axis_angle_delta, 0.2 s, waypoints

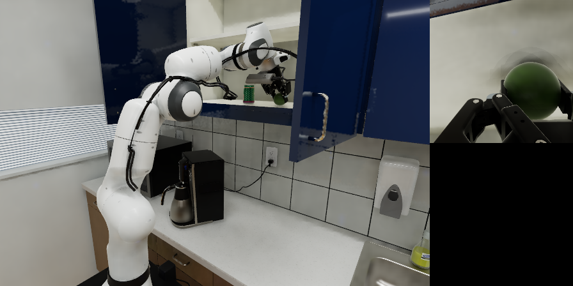R 735 -101 670, 52 -11 -85, 20 98 0, 54. Camera -295 -578 742, 74 63 -24, 64 -76 0

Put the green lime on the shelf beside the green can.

position: 1.4 -0.2 0.0; rotation: -0.06 -1.00 0.02 1.5; gripper: 1.4
